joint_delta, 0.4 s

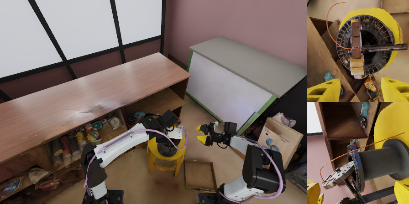R joints -15 94 45 -12 -69 32, 336 -237 195, 40 86 -32, -15 -28 -95, 85. L joints -53 103 100 -60 -7 43, 279 -25 287, 38 -29 -88, -92 2 -40, 47. Camera -79 33 940, 67 2 -74, 3 -100 0

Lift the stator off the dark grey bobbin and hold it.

R500500500500500500499 L506531482555503504499
